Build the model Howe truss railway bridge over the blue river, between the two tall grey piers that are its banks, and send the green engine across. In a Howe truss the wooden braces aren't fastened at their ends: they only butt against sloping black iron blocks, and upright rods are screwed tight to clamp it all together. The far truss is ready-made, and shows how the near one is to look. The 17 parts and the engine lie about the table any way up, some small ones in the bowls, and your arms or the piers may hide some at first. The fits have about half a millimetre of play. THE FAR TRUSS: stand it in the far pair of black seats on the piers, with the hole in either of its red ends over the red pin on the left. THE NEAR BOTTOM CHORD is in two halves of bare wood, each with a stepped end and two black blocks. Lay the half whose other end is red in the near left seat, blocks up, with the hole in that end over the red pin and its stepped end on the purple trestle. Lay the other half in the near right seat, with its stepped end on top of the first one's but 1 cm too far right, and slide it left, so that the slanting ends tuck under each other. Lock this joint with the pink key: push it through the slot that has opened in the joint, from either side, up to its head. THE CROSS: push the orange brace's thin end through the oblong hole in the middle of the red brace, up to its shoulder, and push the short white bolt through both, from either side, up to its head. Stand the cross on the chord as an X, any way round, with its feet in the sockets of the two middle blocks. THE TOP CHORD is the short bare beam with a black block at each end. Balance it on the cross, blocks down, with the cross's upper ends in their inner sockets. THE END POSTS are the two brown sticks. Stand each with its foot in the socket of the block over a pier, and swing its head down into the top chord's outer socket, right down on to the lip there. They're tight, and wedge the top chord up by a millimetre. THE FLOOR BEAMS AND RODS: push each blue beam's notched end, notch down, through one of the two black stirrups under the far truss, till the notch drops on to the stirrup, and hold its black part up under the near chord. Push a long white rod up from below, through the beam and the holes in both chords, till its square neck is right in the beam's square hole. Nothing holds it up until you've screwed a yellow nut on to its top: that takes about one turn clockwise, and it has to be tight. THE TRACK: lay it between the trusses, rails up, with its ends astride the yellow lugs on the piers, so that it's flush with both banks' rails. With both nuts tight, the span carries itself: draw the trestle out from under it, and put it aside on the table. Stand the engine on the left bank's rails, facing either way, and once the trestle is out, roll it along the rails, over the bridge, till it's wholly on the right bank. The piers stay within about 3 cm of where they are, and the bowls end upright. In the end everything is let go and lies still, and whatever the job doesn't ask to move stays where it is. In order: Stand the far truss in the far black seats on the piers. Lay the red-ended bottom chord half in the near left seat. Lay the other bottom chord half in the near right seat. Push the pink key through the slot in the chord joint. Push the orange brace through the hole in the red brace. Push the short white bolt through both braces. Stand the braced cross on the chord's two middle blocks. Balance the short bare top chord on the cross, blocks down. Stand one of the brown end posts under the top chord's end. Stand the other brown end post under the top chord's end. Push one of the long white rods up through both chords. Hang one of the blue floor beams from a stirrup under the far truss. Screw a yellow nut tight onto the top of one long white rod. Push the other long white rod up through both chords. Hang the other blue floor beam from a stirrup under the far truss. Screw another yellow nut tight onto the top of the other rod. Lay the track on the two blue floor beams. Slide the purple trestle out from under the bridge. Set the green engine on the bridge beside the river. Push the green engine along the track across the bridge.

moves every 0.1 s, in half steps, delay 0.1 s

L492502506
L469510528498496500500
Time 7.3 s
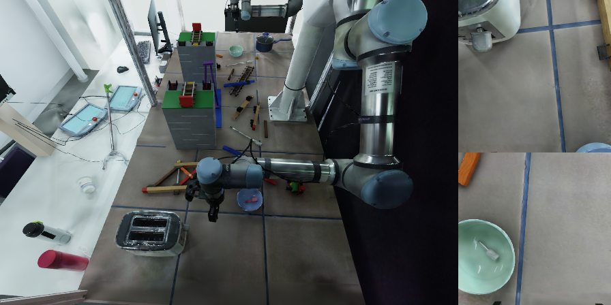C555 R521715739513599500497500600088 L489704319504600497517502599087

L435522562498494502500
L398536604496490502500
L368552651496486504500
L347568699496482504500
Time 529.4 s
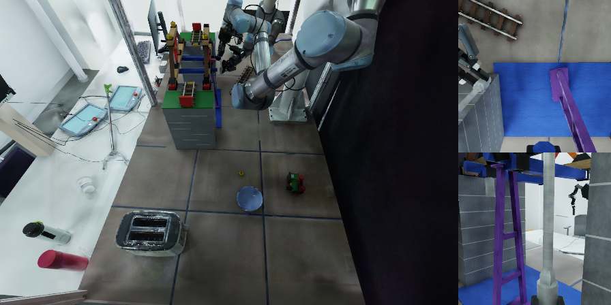C555 R487710574432517429428500569019 L484671547469595501502501400021

L494496500
L494496500
L496498500
hold
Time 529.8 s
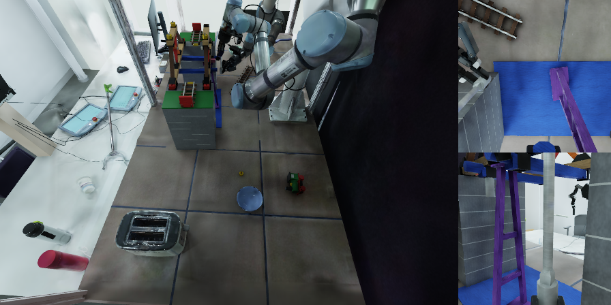C555 R487710574432517429428500569019 L483670547469595501502501400021

hold
L496500500
L494502500
L490502501
L490502501
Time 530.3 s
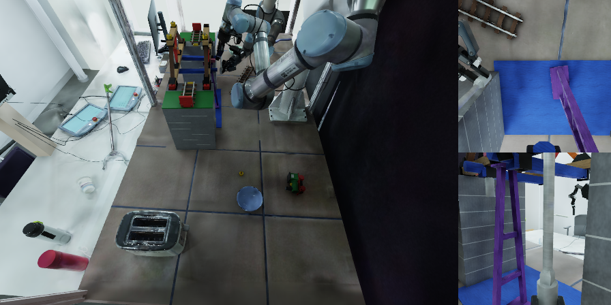C555 R487710574432517429428500569019 L483670547468595501502501400021

L488502501
L490502501
L490502499
L490502499
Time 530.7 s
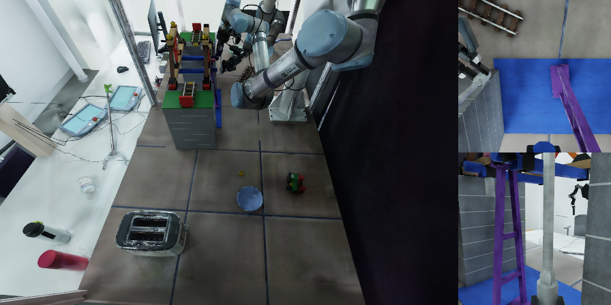C555 R487710574432517429428500569019 L481670547468595501502501400021

L492500498
L492500498
L492500500
L492502500
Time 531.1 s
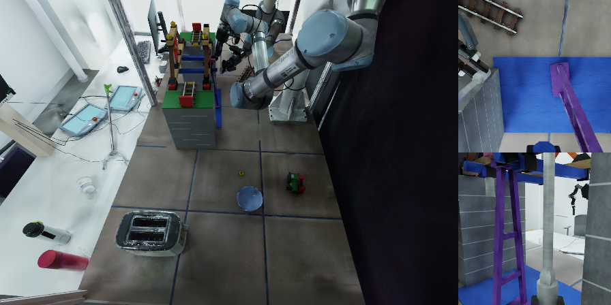C555 R487710574432517429428500569019 L480670547468595501502501400021

L492502500
L494502500
L496500500
L498500500500500498490
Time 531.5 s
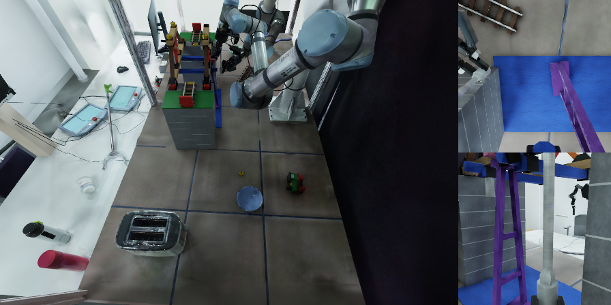C555 R487710574432517429428500569019 L479671547468595501502501400021

L498498500
L500498500500498496490
hold
L500498500
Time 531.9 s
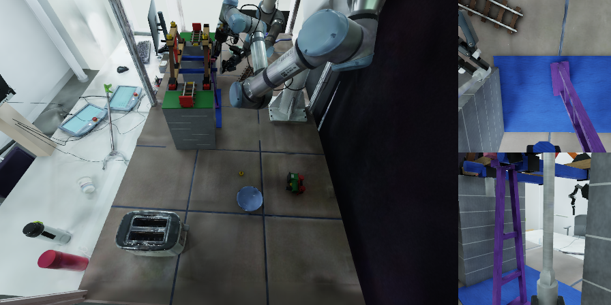C555 R487710574432517429428500569019 L479670547469595501502501400021

L502498500500498496490
hold
L500498500500500496490
hold
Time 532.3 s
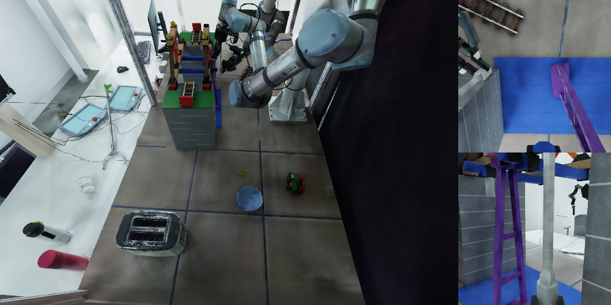C555 R487710574432517429428500569019 L479670547471596501503501400021

hold
hold
hold
hold
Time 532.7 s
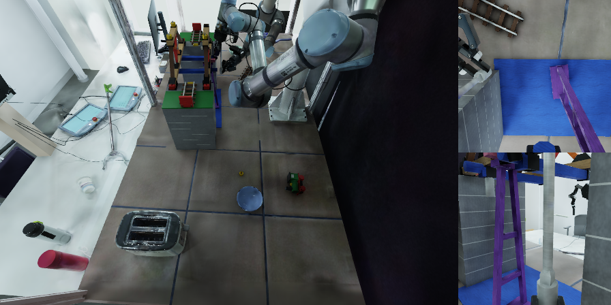C555 R487710574432517429428500569019 L479670547472596500503501400021

hold
R489528485500506498490
R469590452500520492490
R457646416497532490490
R461658406497536488490
R472624423498528492490
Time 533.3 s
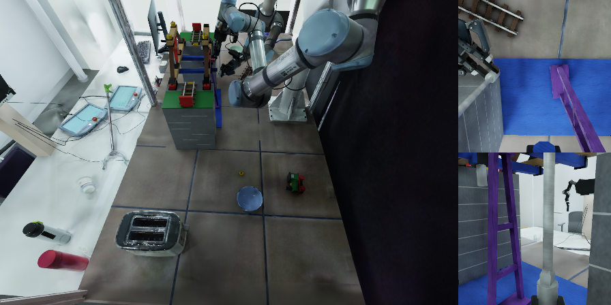C555 R484719570428519433432502574019 L479670547472596500502501400021

R485582449500520494490
R494544472500510496490
R499522486
R500512494
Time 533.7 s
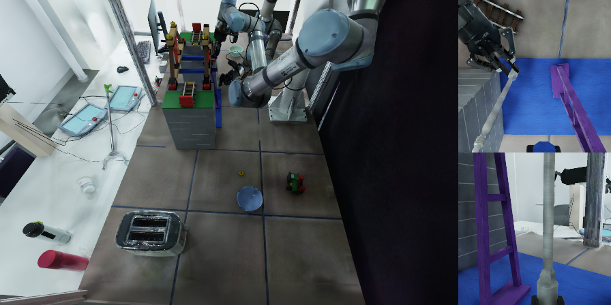C555 R481731562422521441440504580019 L479670547472596501502501400021

R502506496
R502504498
hold
hold
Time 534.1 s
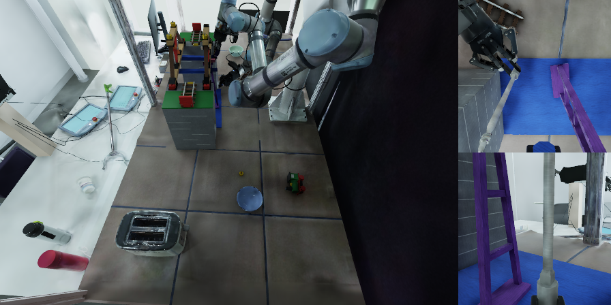C555 R481732562422521441440504580019 L479670547472596501502501400021

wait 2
R483508483500504502490
R449526443502512506490
R417540402504522508490
R410538389505524510490
R429528410504520508490
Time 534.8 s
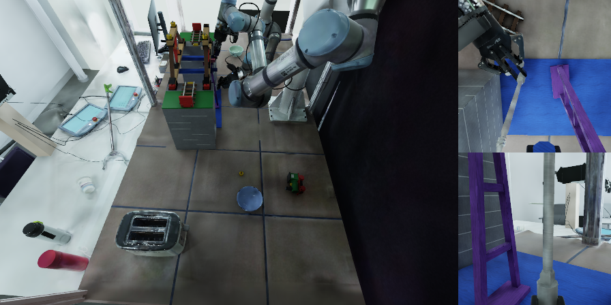C555 R475735555418520446445502583019 L479670547472596501502501400021

R453516441502512506490
R474508467502506502490
R487504483
R494500492
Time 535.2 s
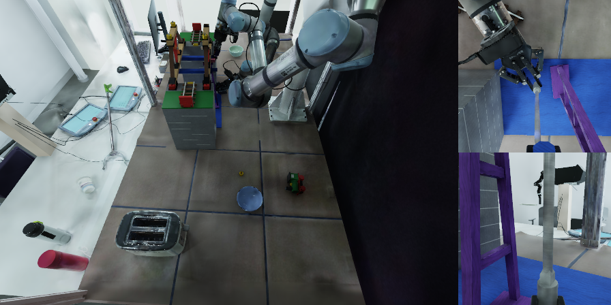C555 R470737548415519450449500586019 L479670547472596501502501400021

R496500496
hold
hold
hold
